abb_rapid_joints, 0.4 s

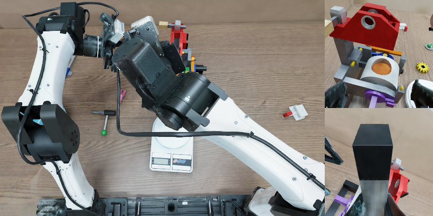R joints 53 100 105 -42 44 4, 378 35 373, 90 3 -44, 20 -91 36, 14. L joints 1 123 116 -72 69 73, 441 102 270, 9 -93 -35, -99 -12 8, 62. Camera 65 26 792, 35 0 -94, -3 -100 -1
T_ROB_R: MoveAbsJ [53.0,99.7,105.1,-42.4,44.3,4.0], vmax, fine, tool0;
T_ROB_R: g_MoveTo 14.3;
T_ROB_L: MoveAbsJ [1.4,123.0,116.0,-72.4,69.3,73.4], vmax, fine, tool0;
T_ROB_L: g_MoveTo 62.1;

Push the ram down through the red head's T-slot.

T_ROB_R: MoveAbsJ [46.8,98.1,101.9,-30.3,47.3,16.0], vmax, fine, tool0;
T_ROB_R: g_MoveTo 0.0;
T_ROB_L: MoveAbsJ [-3.5,127.5,121.5,-73.2,75.9,77.5], vmax, fine, tool0;
T_ROB_L: g_MoveTo 63.4;
